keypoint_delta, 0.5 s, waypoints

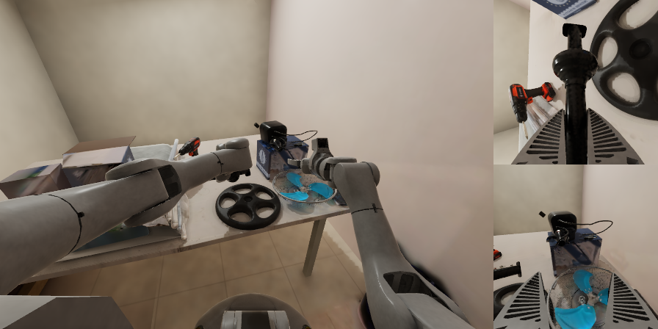R 248 424 759, -3 41 91, 100 0 3, 119. L -139 507 774, -28 69 67, 34 72 -61, 38. Base. Camera 691, 0 50 86, 100 0 0

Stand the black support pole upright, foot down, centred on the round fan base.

R500500500 L537459503472453538519508495 B500500500
